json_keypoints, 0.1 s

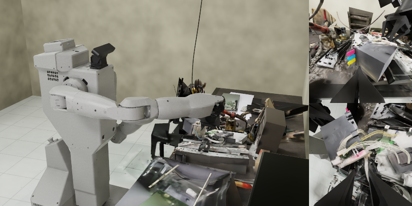R 681 77 131, -39 36 -85, 90 36 -26, 31. L 547 180 109, 97 -1 -25, 2 -99 12, 0. Base. Camera 1118 -1645 920, -37 87 -34, 92 39 0
{"right": {"points": [727.6, 33.4, 232.8, 658.2, 67.8, 137.7, 703.7, 85.9, 124.6]}, "left": {"points": [430.8, 180.9, 139.2, 547.3, 170.1, 110.6, 546.8, 190.0, 108.3]}, "base": [0.0, 0.0, 0.000]}

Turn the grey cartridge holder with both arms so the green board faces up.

{"right": {"points": [726.7, 34.4, 226.9, 656.6, 68.7, 132.1, 703.5, 87.4, 118.5]}, "left": {"points": [436.4, 180.1, 138.7, 552.8, 169.2, 109.9, 552.3, 189.0, 107.2]}, "base": [-0.1, 0.1, 0.000]}
